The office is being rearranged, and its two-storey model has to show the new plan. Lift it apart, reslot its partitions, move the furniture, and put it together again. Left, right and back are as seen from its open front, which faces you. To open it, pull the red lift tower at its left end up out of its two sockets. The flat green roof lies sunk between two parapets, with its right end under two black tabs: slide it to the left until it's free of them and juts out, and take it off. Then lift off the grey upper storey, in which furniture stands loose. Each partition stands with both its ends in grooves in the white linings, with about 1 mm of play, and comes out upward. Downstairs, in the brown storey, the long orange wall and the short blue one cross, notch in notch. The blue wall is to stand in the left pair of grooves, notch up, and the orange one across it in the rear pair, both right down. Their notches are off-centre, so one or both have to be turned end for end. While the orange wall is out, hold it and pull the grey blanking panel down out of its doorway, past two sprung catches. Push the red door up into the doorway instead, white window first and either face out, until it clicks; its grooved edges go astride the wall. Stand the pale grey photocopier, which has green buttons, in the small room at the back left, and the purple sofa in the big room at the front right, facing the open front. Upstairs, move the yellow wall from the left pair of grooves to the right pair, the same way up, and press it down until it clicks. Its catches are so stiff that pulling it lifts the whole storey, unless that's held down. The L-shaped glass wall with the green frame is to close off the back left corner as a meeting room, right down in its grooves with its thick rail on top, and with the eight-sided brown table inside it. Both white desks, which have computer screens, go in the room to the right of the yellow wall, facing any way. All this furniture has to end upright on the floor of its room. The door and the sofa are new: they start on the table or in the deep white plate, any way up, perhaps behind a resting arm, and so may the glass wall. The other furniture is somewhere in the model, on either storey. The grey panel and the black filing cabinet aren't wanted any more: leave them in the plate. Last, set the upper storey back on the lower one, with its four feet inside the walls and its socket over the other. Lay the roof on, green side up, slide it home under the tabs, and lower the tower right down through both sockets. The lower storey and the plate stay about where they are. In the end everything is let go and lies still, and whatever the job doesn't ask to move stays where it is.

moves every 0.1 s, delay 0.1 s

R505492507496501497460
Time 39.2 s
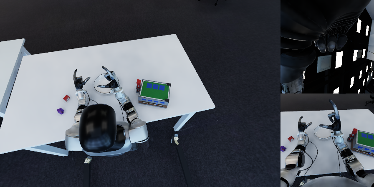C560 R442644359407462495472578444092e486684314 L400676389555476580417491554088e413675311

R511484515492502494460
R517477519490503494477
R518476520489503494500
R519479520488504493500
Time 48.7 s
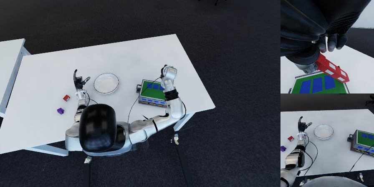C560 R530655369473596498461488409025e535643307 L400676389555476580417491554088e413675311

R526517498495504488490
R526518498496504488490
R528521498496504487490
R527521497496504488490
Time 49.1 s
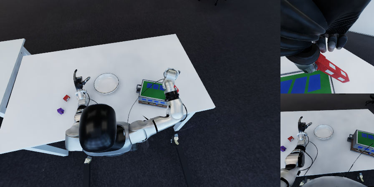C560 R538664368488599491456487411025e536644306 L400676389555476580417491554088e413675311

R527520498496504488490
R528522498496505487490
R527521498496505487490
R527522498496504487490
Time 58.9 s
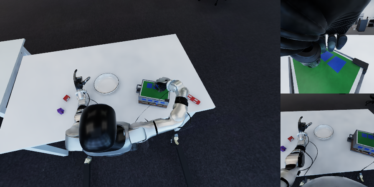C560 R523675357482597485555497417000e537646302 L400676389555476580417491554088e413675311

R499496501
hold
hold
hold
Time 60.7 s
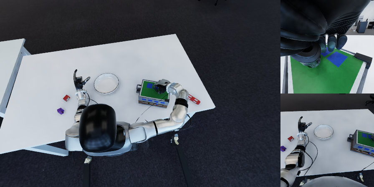C560 R522681357481597487556500417000e538648301 L400676389555476580417491554088e413675311

R500502500
R500502499
R500502499
R500502499
R501502499
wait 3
R493501501
R487502503
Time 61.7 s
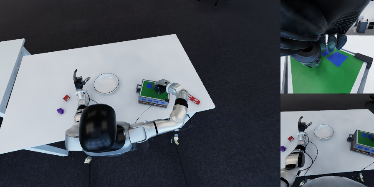C560 R522681357482597488556500417000e538648301 L400676389555476580417491554088e413675311

R481502504
R479501504
R486501502
R488501501
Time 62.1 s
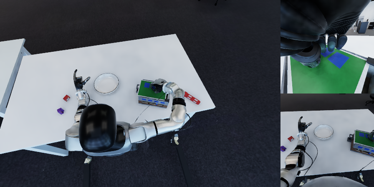C560 R516681358482598488556500417000e538648301 L400676389555476580417491554088e413675311

R489501501
R488501502
R491501501
R492501501
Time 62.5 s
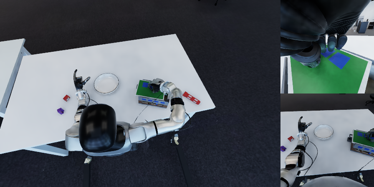C560 R514681359482598488556500417000e538648301 L400676389555476580417491554088e413675311

R491501501
R490501501
R489500502
R491500501
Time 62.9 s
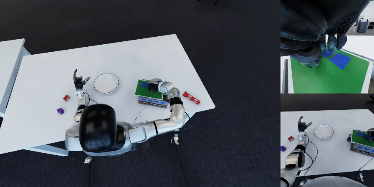C560 R511681359482597487556500417000e538648301 L400676389555476580417491554088e413675311

R494500501
R496502500
R497502500
R497503500
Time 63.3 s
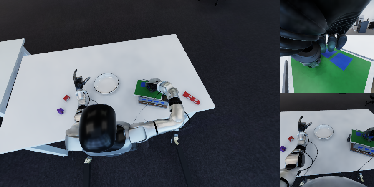C560 R510681360482597487556500417000e538648302 L400676389555476580417491554088e413675311

R500500500
hold
hold
hold
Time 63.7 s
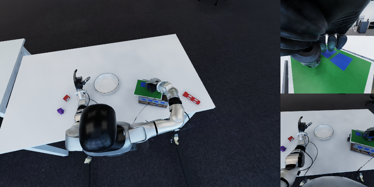C560 R510681360482598487556500417000e538648302 L400676389555476580417491554088e413675311

hold
hold
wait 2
R500489500
R499478500
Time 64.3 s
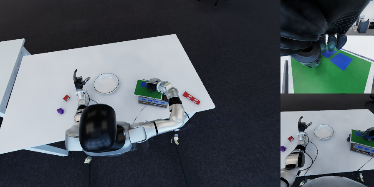C560 R510681359483598486556498417000e538648302 L400676389555476580417491554088e413675311

R486475497500498500533
R473478495500495501533
R462488490502493502521
R460496488504493503500
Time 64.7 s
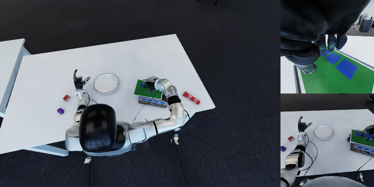C560 R503675358485598484560496420029e538646302 L400676389555476580417491554088e413675311

R465499489505494503500
R465498489508496505500
R464498489511498507500
R471498491510498505500
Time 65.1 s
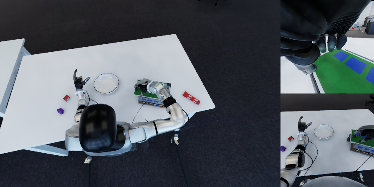C560 R491676353480597488565504424029e538646301 L400676389555476580417491554088e413675311

R473495493512500507500
R474493493515502508500
R475492492517505510500
R478489494519507510500
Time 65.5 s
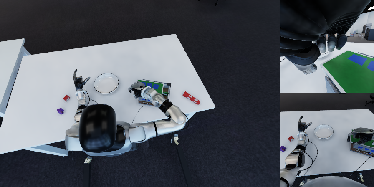C560 R483676350472596499563517424029e538646299 L400676389555476580417491554088e413675311

R486488497518509510500
R490487498518509509500
R497487499518510508500
R499488499517510507500
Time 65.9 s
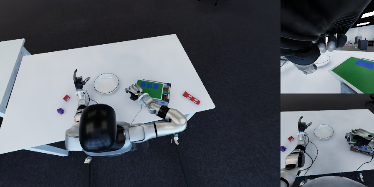C560 R478674348462590522550540423029e539646296 L400676389555476580417491554088e413675311

R503489499515511506500
R504489499514510506500
R506493499512509505500
R505492499512508504500e496561476
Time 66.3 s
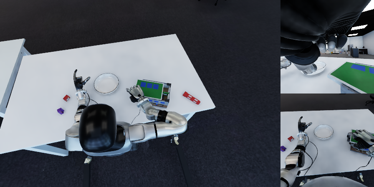C560 R480673347460584537538552423029e539649294 L400676389555476580417491554088e413675311

R505488500513508503500e490574470
R510481503517510501500
R514483502517510496500
R513490498514510499500
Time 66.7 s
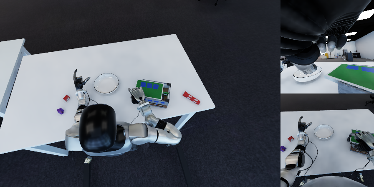C560 R483671347460576551525563426029e535669284 L400676389555476580417491554088e413675311

R511492496512509500500
R509494496510506498500
R508495496508505499500
R507497496507505500500
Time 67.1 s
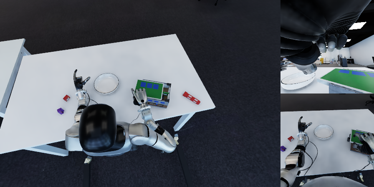C560 R487670347466570562518570431029e531676277 L400676389555476580417491554088e413675311

R507497496507506501500
R506497496507506501500
R504498496505504500500
R501498497503501500500
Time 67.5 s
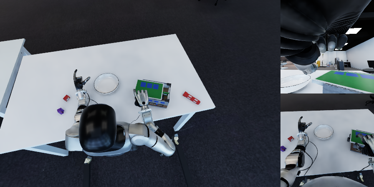C560 R489670346470566569512574434029e530677274 L400676389555476580417491554088e413675311

R499498498
R499498498e496503496
R498499498e496503496
R498499497
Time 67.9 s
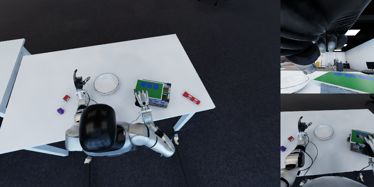C560 R490670346470565570512575435029e529677273 L400676389555476580417491554088e413675311

R498499498
R498498498
R498498499
hold
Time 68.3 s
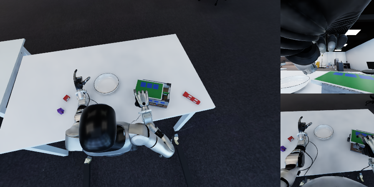C560 R489670346470565570512575435029e529678272 L400676389555476580417491554088e413675311

hold
hold
R500508498504500500500
R500517497508500499500
R501525496509500498500
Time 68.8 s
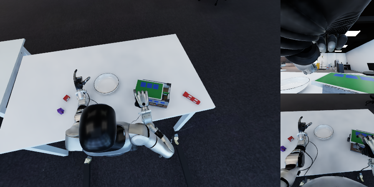C560 R489670345470562572512577438029e528678271 L400676389555476580417491554088e413675311

R500527496510499497500
R500527495510499498500
R500528495510499498500
R500519497506499498500
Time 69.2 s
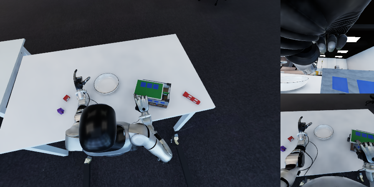C560 R489680344471552581513586450029e525679267 L400676389555476580417491554088e413675311

R500511498
R500504499
R500503499
R499503508e496506505
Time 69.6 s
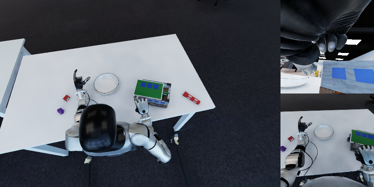C560 R489682343471550582515587452029e524680267 L400676389555476580417491554088e413675311

R499503514
R499502514
R501503513
R501502512
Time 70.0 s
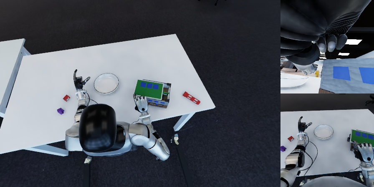C560 R488682347471550582516587453029e523682269 L400676389555476580417491554088e413675311

R501502512
R501502507
R501502507
R500502508
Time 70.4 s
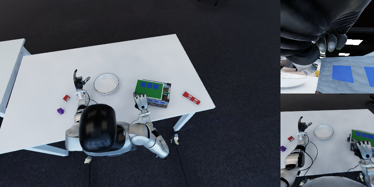C560 R488682350472550582517587453029e523683273 L400676389555476580417491554088e413675311

R500501509
R500502509
R500502506498501502480
R500502503499501502480
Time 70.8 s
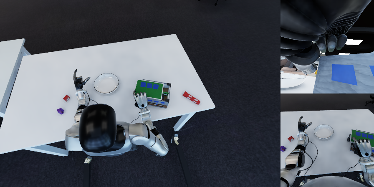C560 R488682353472550582517586453023e523684275 L400676389555476580417491554088e413675311

R501502501499500501491
R501501501
hold
hold
